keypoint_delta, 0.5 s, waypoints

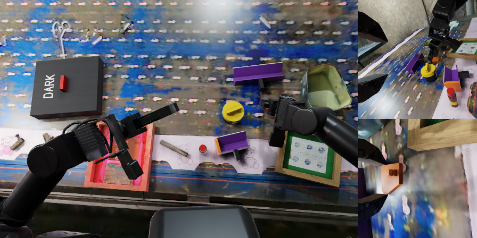R 297 1005 366, 9 86 50, -98 0 19, 59. L -85 727 249, 71 49 50, -60 80 5, 66. Camera 1015, -8 95 29, 100 8 0

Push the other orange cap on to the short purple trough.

R498469501462500505541501491 L497526500517505488505459513
